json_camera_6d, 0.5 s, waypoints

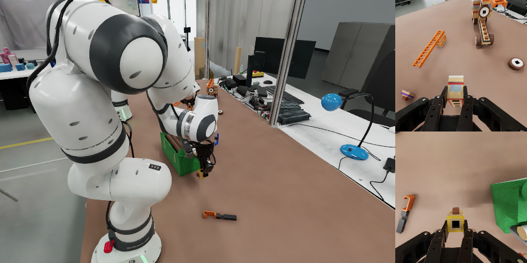R 29 176 870, 0 85 53, -33 -50 80, 32. L -55 -195 1425, 7 25 97, 98 15 -11, 32. Camera 716, 0 -85 -53
{"right": {"position": [0.029, 0.176, 0.870], "rotation": [-0.943, 0.176, -0.282, -0.333, -0.500, 0.800], "gripper": 0.032}, "left": {"position": [-0.055, -0.195, 1.425], "rotation": [0.168, -0.957, 0.238, 0.983, 0.145, -0.109], "gripper": 0.032}}

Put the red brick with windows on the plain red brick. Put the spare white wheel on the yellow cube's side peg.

{"right": {"position": [0.029, 0.176, 0.870], "rotation": [-0.939, 0.182, -0.290, -0.343, -0.498, 0.797], "gripper": 0.000}, "left": {"position": [-0.059, -0.187, 1.437], "rotation": [0.108, -0.970, 0.218, 0.988, 0.081, -0.129], "gripper": 0.000}}
